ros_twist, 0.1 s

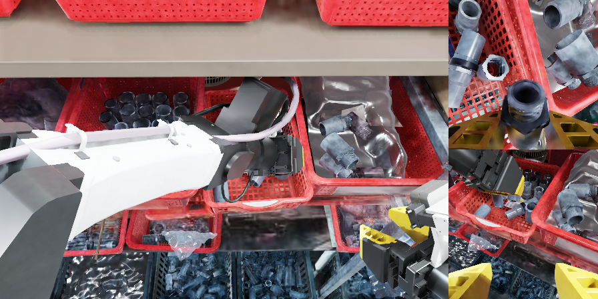R 216 -222 212, 80 39 -45, 45 -89 2, 47. L 374 -119 141, 39 -57 -72, -27 -82 51, 28. Camera 52 -5 617, 58 -1 -81, -1 -100 0

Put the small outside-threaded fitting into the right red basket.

right_twist: {linear: {x: 0.000, y: 0.000, z: 0.000}, angular: {x: 0.00, y: 0.00, z: 0.00}}
right_gripper: {position: 0.047}
left_twist: {linear: {x: 0.000, y: -0.059, z: 0.059}, angular: {x: 0.07, y: -0.66, z: -0.21}}
left_gripper: {position: 0.000}
